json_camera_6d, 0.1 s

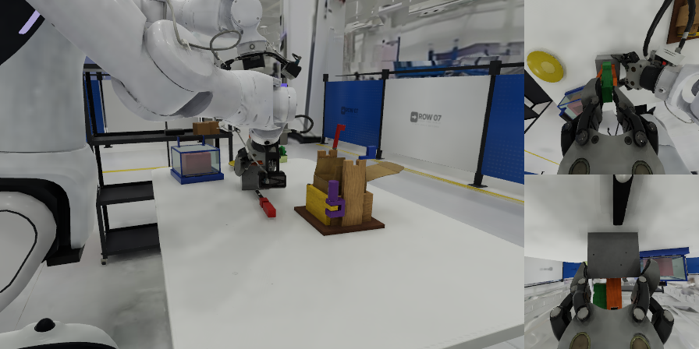R -19 -13 942, -16 57 80, -98 1 -20, 93. L -1 -170 926, 18 96 20, 12 18 -98, 15. Camera 267, 0 -97 -24
{"right": {"position": [-0.019, -0.013, 0.942], "rotation": [0.118, 0.820, -0.560, -0.980, 0.007, -0.196], "gripper": 0.093}, "left": {"position": [-0.001, -0.170, 0.926], "rotation": [0.976, -0.203, 0.084, 0.122, 0.181, -0.976], "gripper": 0.015}}

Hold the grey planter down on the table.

{"right": {"position": [-0.020, -0.002, 0.938], "rotation": [0.121, 0.806, -0.580, -0.980, 0.003, -0.200], "gripper": 0.054}, "left": {"position": [0.024, -0.168, 0.927], "rotation": [0.977, -0.196, 0.086, 0.122, 0.181, -0.976], "gripper": 0.000}}
